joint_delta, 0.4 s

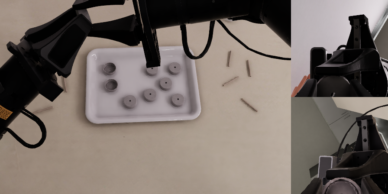R joints 30 103 -84 82 64 21, 277 74 353, -8 97 -23, -47 -24 -85, 29. L joints -33 71 -23 15 -66 -44, 267 90 352, 64 -67 37, -75 -44 50, 28. Camera 6 -1 696, 42 -1 -91, 4 -100 3

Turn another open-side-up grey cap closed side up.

R500503498502503493515 L500502502500497501493
